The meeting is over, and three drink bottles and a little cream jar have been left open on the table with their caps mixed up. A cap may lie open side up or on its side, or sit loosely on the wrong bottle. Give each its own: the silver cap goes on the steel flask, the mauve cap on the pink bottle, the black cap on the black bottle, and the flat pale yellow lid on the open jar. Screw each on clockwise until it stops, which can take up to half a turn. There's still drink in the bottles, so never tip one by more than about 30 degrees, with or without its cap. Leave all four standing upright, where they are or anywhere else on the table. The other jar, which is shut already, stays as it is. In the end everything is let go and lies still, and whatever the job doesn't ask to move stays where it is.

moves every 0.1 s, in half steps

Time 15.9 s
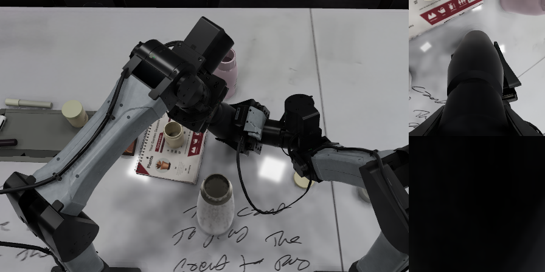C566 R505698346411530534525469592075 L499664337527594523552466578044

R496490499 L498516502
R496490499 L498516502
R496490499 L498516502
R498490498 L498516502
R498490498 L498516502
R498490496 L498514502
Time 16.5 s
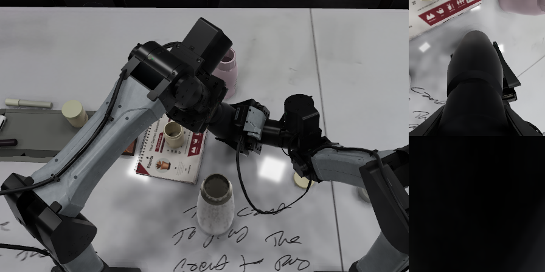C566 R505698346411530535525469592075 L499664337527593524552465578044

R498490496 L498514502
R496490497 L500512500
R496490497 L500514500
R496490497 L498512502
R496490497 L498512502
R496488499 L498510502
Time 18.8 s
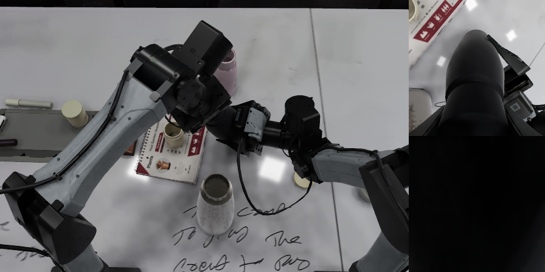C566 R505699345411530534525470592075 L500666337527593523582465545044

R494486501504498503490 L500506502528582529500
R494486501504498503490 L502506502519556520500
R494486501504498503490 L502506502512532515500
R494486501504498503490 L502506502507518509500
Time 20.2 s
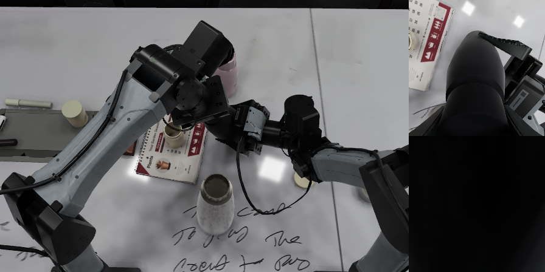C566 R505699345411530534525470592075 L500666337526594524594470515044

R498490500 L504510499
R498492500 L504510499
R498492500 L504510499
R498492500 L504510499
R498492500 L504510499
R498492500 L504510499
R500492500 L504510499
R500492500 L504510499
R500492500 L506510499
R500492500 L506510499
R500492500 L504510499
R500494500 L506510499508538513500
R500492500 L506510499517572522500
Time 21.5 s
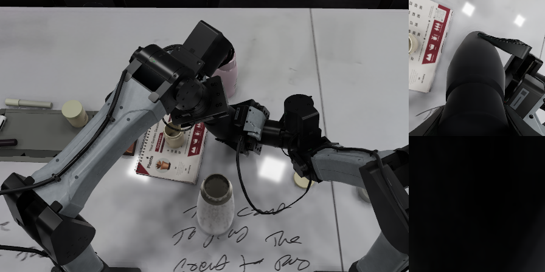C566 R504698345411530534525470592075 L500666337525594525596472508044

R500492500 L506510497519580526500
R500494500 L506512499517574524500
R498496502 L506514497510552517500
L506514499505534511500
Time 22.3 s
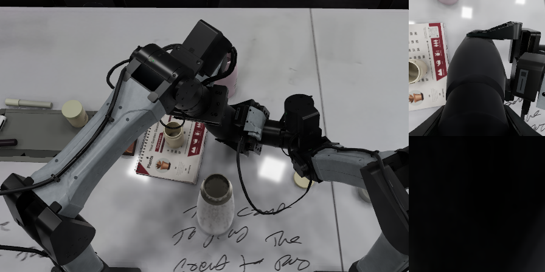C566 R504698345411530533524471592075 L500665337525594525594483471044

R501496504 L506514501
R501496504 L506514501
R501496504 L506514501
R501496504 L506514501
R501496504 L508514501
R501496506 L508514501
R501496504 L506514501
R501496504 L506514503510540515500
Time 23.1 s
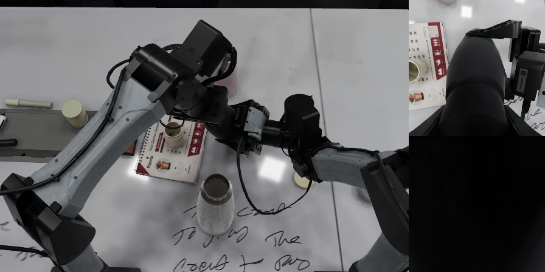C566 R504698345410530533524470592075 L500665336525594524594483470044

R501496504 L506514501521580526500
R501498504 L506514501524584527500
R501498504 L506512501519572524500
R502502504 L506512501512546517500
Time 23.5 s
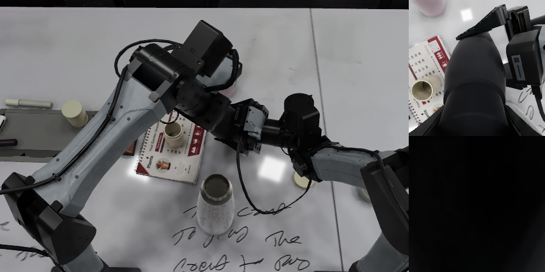C566 R504697345410529533524469592075 L500666336524594525578497438044

R504504503 L504512501507526511500
R504504503 L504510501503514508500
R504504503 L506512501501508506500
R502504504 L506510501501506504500
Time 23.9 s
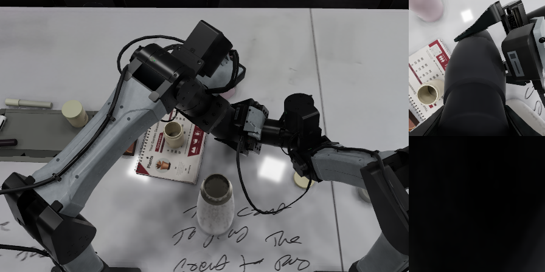C566 R504697345410529533524469592075 L500666336524594525573500432044

R502504504 L506512501
R502504504 L506510501
R502504504 L506510501
R502504504 L506510501
R502504504 L506510501
R502504502 L506510501
R502504502 L506510501
R502504502 L506510501
R502504502 L504506499512532513500
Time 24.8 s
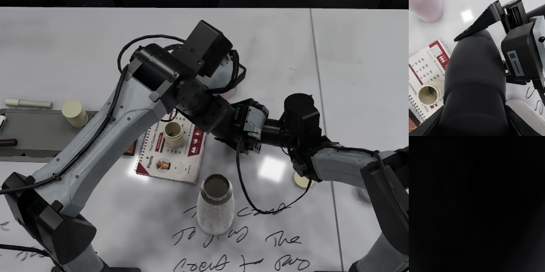C566 R504697345410529533524468592075 L500666336524594525572501431044

R502504502 L504502499523562521500
R502504500 L504502498532598532500
R502504500 L502504498539622539500
R502504498 L501504496542636545500
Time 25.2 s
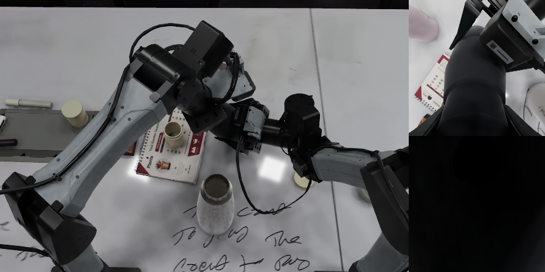C566 R504697346411529535525468591075 L500666336523593528536518408044

L501504496544644547500
L499502494545648549500
L497502494545652549500
L497504494545648549507
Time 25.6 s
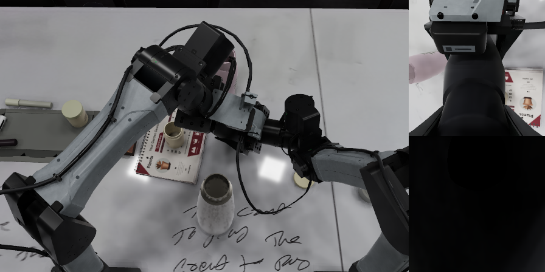C566 R504697346411529535525467591075 L499666336525592530466537414044

L495504495542644547500
L495504493531610538500
R499502496 L495504491522580527500
R497504490494494501490 L494504485513558523500
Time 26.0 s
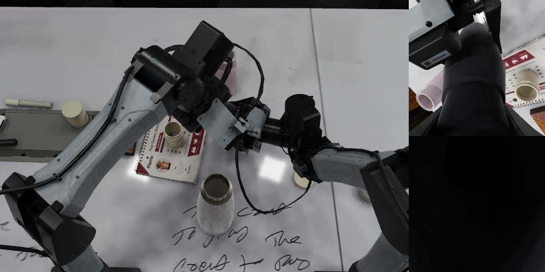C566 R505696347412528537527466590075 L499666338525591533431541440045

R496506488494492501490 L494504483508544517500
R496506488494492501490 L496504482506536515500
R497506490494494501490 L496506482504530514500
R497506490496494501490 L496506482501524510514
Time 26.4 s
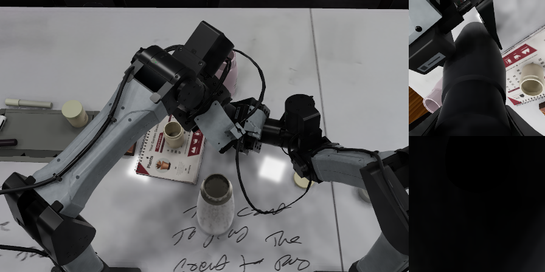C566 R504696346410528535525467591075 L499667338525591533423539449047

R497504494 L498504482501520508508
R502506504 L498502484501514506500
R510512519497512494490 L498492488500506502500
R513516525497516494490 L501488490
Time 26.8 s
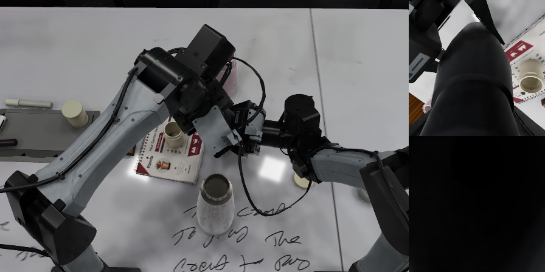C566 R502695342407525527519468593075 L498668337523592531418536455055

R513516525497516494490 L501488490
R513516525497516494490 L503486492
R513516525497516494490 L487478473492500501500
R511516523497516494490 L470470457487500506500
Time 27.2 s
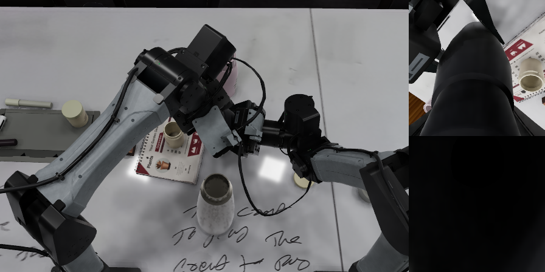C566 R502694342407524527518466592075 L498667337523592532418535456054

R511518521497516492490 L477450465492500501500
R517526520493516491490 L489434477499498494500
R516526516491514493490 L492450485499498494504
R511522507491506495490 L495470495499496494505
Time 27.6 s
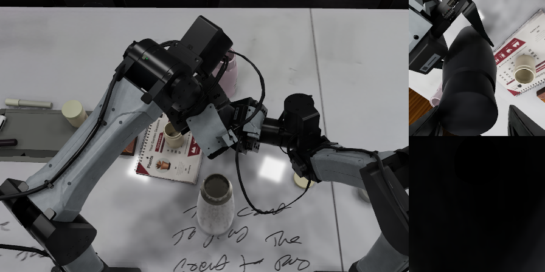C566 R503695346410526534524466591075 L496660333523592531417535457056

R506516497494502497490 L498488498499496496500
R501512492 L500492502499494496500
R499510492 L501492504499494494500
R499506492 L501490504499494494500
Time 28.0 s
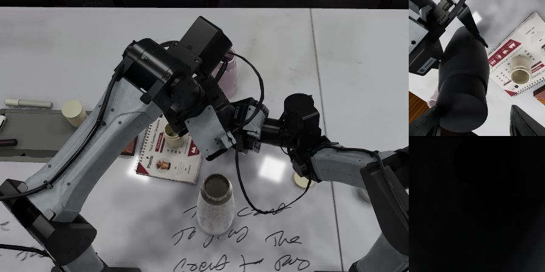C566 R504696346411528535525468591075 L496660332522593529416533457058

R497504492 L503488508503494494500
R497504492 L503490510503494494500
R497504492 L503492508501494496500
R497502492 L503492508503496496500
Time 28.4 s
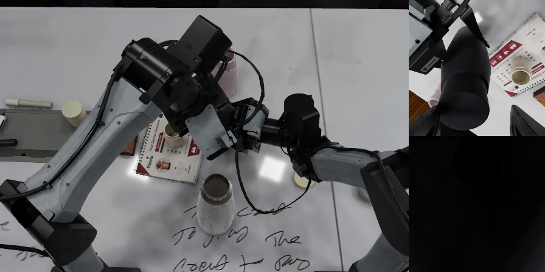C566 R504696346411528535525468591075 L496659332523593530417535456058

R497502492 L505494505
R497500494 L503500506
R497500494
R498498496
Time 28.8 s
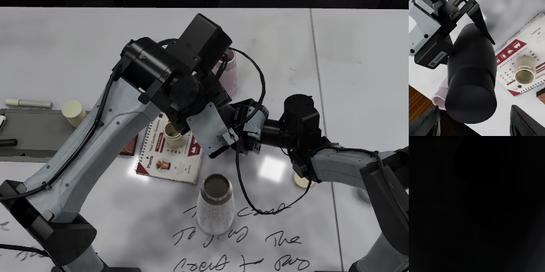C566 R504697345410529534525469592075 L497658333524592531418537456058

hold
hold
L498504498
L498504498
L496504499
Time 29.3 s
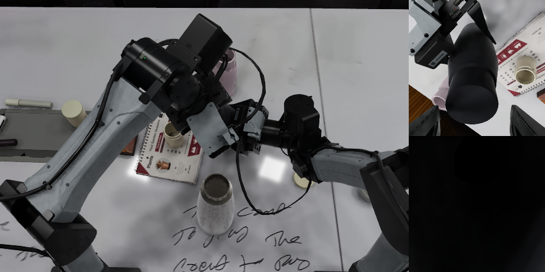C566 R504697345410528533524469592075 L497659333524592531418537456058

L498500498
hold
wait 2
R530494526502514502490 L487492490494496501500
R559490551502530502490 L477484479490490503500
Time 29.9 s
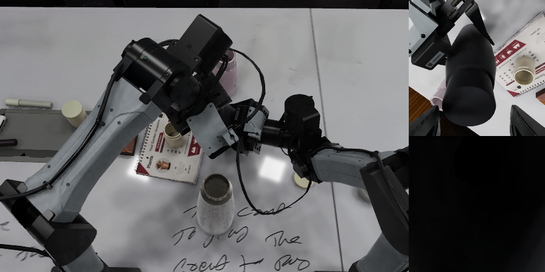C566 R505697346410528535526468591075 L496659333524592530418536455058

R590478573504542503490 L478472485491480495500
R608466585505550505490 L483462496496474488500
R614454586505550509490 L482470504496464484500
R611444583506550513490 L481472506494458483500
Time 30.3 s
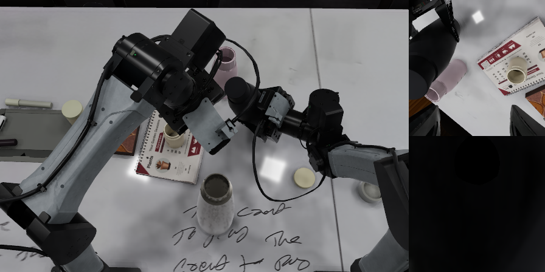C566 R521695357420527554545468583075 L494656333523592531426537444058

R615448576504548516490 L477474507493452479500
R616456572500550518490 L476474505493450477500
R622464569497550521490 L474476503491448477500
R625468565495550521490 L476484505489446477500
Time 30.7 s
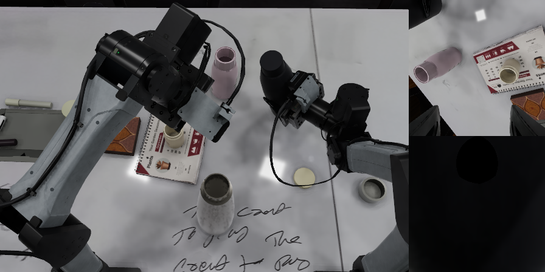C566 R538692368433523571565473571075 L490653334523591534445541427058

R631472560495550523490 L477492507487444477500
R632476558495550523490 L477498509487442477500
R634478554497550523490 L477498509487442477500
R634482552499552522490 L479494509489440475500
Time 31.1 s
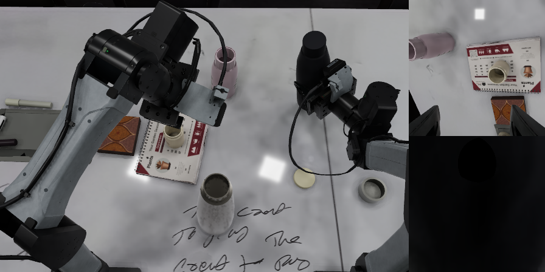C566 R556690373447520582580481556075 L486654335521592533467539414058

R637486549499552522490 L477492511489438475500
R639486547501552522490 L477494511489438473500
R643482544503550522490 L475494513489436473500
R645474544507550521490 L475496513487436473500
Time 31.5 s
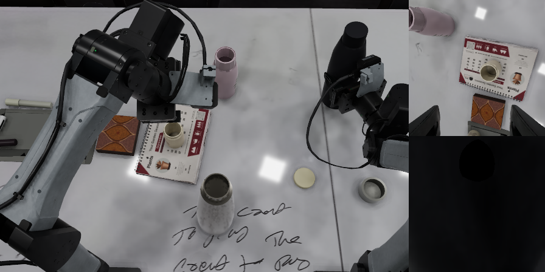C566 R578692379468520593594492534075 L482655337520592534503534406058

R644462542513550521490 L475494513486432472500
R644452538516550518490 L476494515486430472500
R625454532520542514490 L471496512486428472500
R606458529523534507490 L471496510489428473500
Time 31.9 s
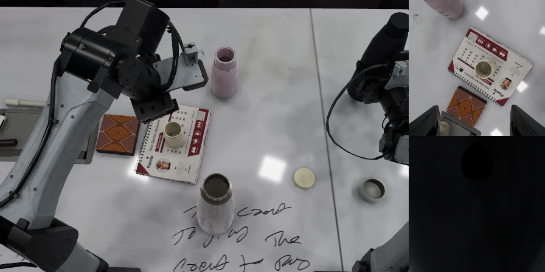C566 R597689383487515598599498513075 L477655339518593533538524411058

R569484521519522504490 L477496507492448481500
R542506517514516502490 L486494504496466486500
R524518513510510503490 L495492505501482492500
R519520510510510501490 L498492502501490494500
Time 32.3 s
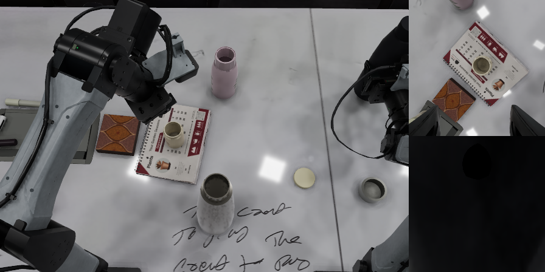C566 R602694384491512599600499509075 L475656339517593533554519418058

R517520508508508501490 L498490502503496496500
R517520506506508501490 L498490502
R517516504506508501490 L498490502
R517514504506510501490 L500492502
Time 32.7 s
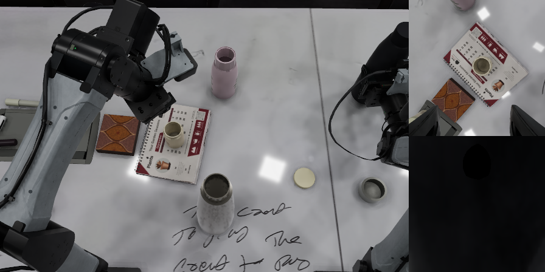C566 R602698385491512599600500509075 L474655339518592533555519419058

R516518502502510502490 L500494502
R516524502501508504490
R514520500499508504490
R514518500499508504490
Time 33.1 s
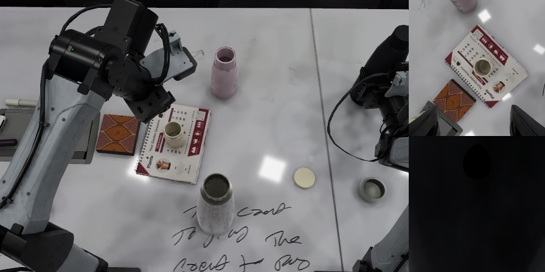C566 R602701385491512599600500509075 L475654340519592535556519419058

R516516500499510504490
R516516500498510502490
R516514500498508502490
R514514500496508502490
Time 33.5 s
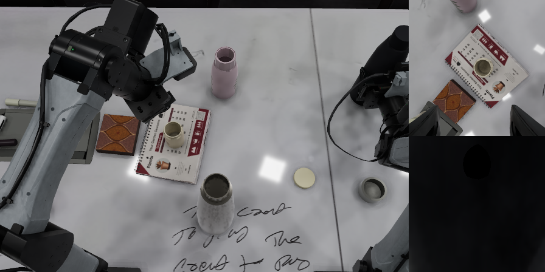C566 R602701385491512599600500509075 L475654340519592535556519419058

R514514500496508502490
R516516500496510502490
R514514500496508502490
R512514500496508502490
R510514499496506502490
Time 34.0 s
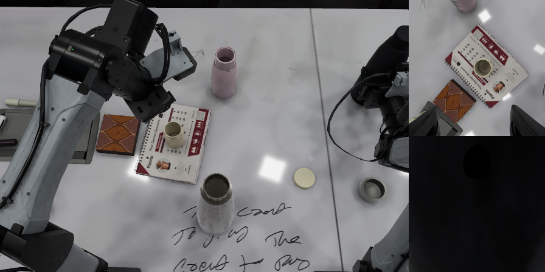C566 R603701385493511599600500507075 L475654340519592535556519419058

R506514499
R504514499
R502514500
R500514500
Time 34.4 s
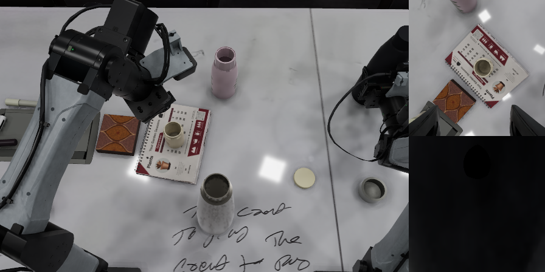C566 R603701385495510599600500505075 L475654340519592535556519419058

R500514498
R500514498
R500512498
R500512498
R500512500
R500512500
R500512498
R500512498
R500508500
R500502500
R500502500496500502524
R500502500496500502524
R500502500496498501522
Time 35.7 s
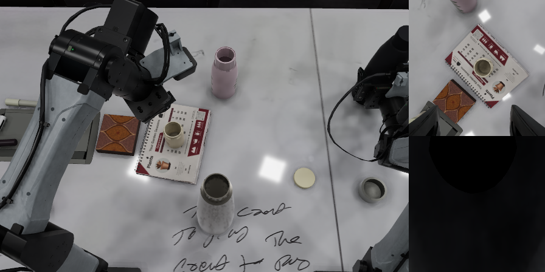C566 R604702385495513599600501504097 L475654340519592535556519419058

R498494500
R496490501
R494486501
R494480497506496499500
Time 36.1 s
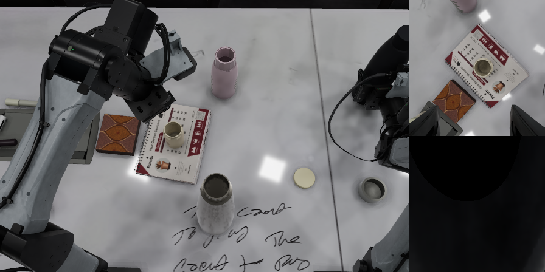C566 R604703385496514599600502504097 L475654340519592535556519419058

R495474493508496497500
R494472483508496497500
R495470474510496497500
R495466462510496497500
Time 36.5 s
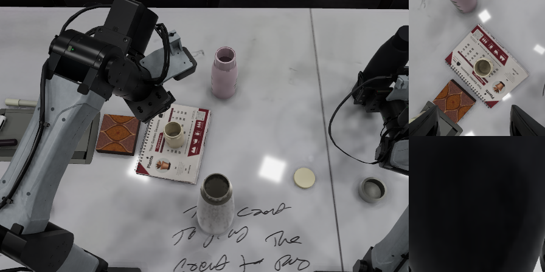C566 R604704383495515599600502505097 L475654340519592535556519419058

R495462458512496496500
R496458454512496496500
R494456452511496495500
R494464440508494497500
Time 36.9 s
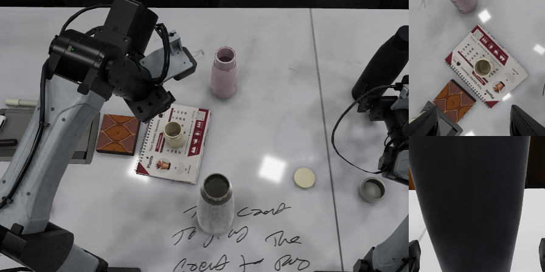C566 R605702375495514599600502505097 L475654340519592535556519419058

R493474428502494498500
R495530410477500511500
R495580396452506522500
R480610374421512532500
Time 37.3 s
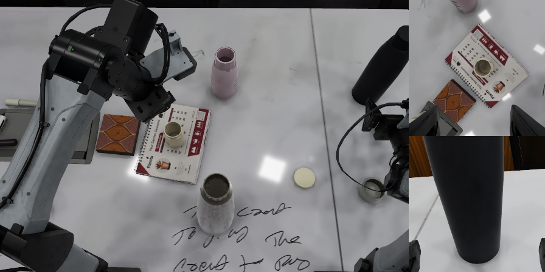C566 R605706361497526596600509501097 L475654340519592535556519419058

R465620353400516541500
R456584344396518535500
R457564336393520530500
R456554332388518522495
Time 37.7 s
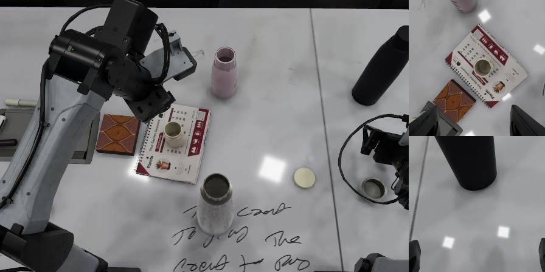C566 R602710345499557582597520488097 L475654340519592535556519419058

R458536330385516517495
R456518330385510513493
R456506328384506509500
R461504338388500506494
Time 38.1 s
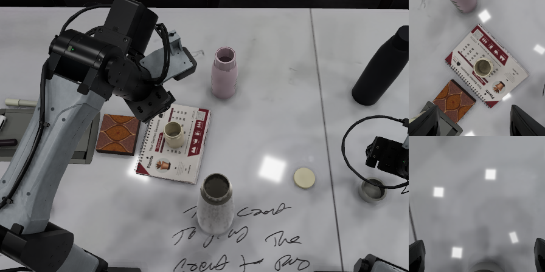C566 R598707325500590544595514471089 L475654340519592535556519419058

R467500349394496505500
R478506388412494503500
R488508421430492501500
R489520447452492500500
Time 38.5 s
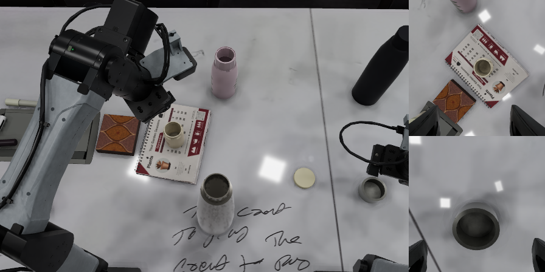C566 R596705314499599511595505469086 L475654340519592535556519419058

R489526463466492502500
R488520469478494503500
R489512477486496502500
R490504481490496501500
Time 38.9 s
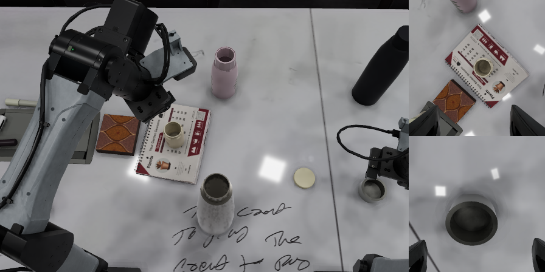C566 R596708312498600500595502470086 L475654340519592535556519419058

R490504481490496501500
R490504481490496501500
R490504481490496501500
R490504483492496501500
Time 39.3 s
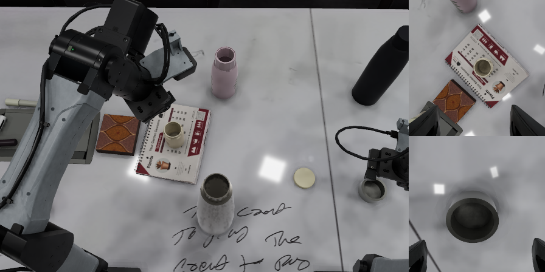C566 R596708311499600499596501471086 L475654340519592535556519419058

R494504487494498501500
R497504490
R497504492
R498502496
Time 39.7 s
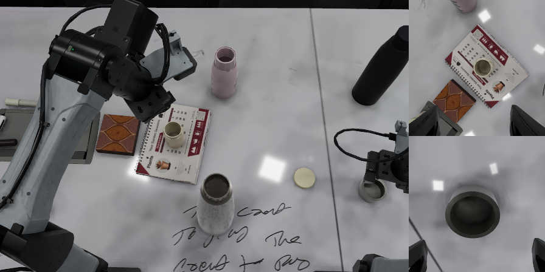C566 R595708310498600496596501472086 L475654340519592535556519419058

hold
hold
hold
R505514522510500499500
R509530541518502496500
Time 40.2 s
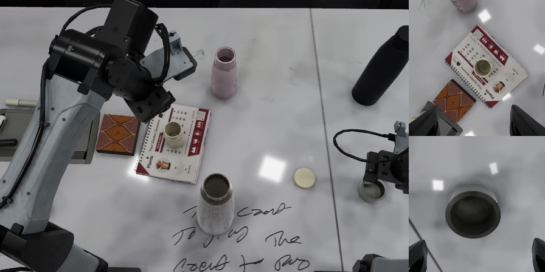C566 R595709310499600497596501472086 L475654340519592535556519419058

R509548541518502496500
R507556537514500496500
R503558524508500499500
R502556516506502499500
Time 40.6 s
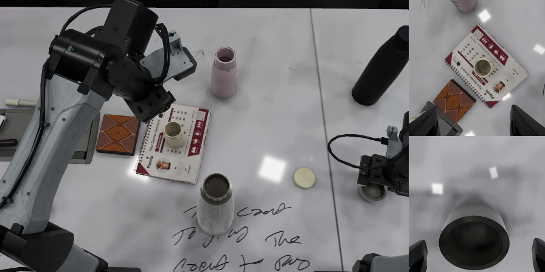C566 R595719311499600498596500473086 L475654340519592535556519419058

R499546504502502500500
R498538496498502502500
R498522498
R500512502500502502500
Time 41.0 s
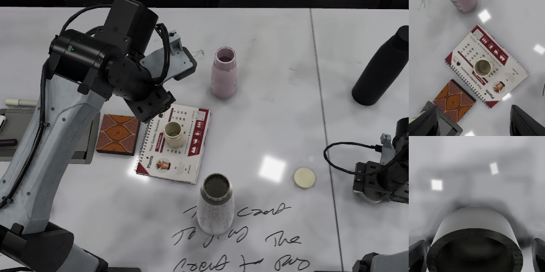C566 R594724309498600496596501473086 L475654340519592535556519419058

R501504506
R501502508
R501502508
R501502508
R501502508
R503502508
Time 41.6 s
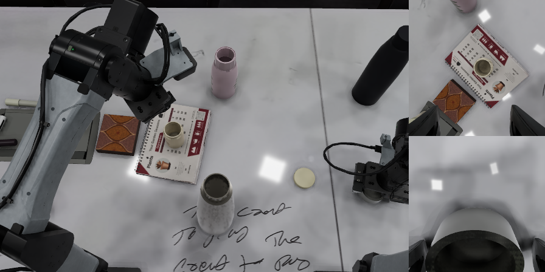C566 R594724309498600496596501473086 L475654340519592535556519419058

R503500506502502500460
R502500504502502500460
R501498504500502500460
R500498502500502500460
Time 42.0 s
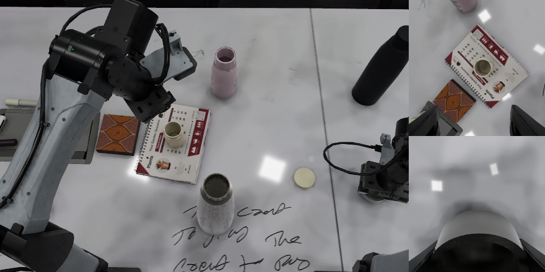C566 R594725310498600496596501473059 L475654340519592535556519419058

R500498502500502500460
R500498502500502500460
hold
hold
